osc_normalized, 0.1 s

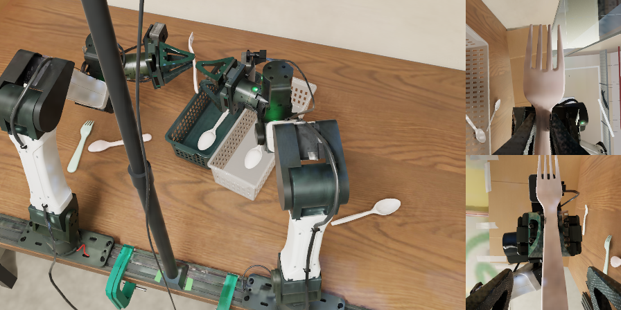R 358 40 239, 24 97 -1, 9 -3 -100, 61. L 395 81 238, 35 -93 6, -9 3 100, 13. Camera -278 -197 977, 52 14 -84, 26 -97 0

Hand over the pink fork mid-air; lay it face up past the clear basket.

[0.000, 0.000, 0.000, 0.000, 0.000, 0.000, -0.33, 0.002, -0.003, 0.000, 0.000, 0.000, 0.000, 1.00]
